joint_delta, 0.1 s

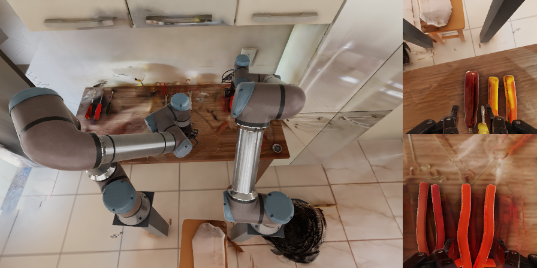R joints 90 -51 86 -125 -90 -5, 687 -176 18, 0 0 -100, -10 100 1, 67. L joints 40 -92 132 -131 -90 -42, 352 95 85, 1 0 -100, 12 99 0, 42. Camera -188 -22 1047, 51 3 -86, 6 -100 0

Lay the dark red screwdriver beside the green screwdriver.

R494445508549518493499 L495547529425500495499
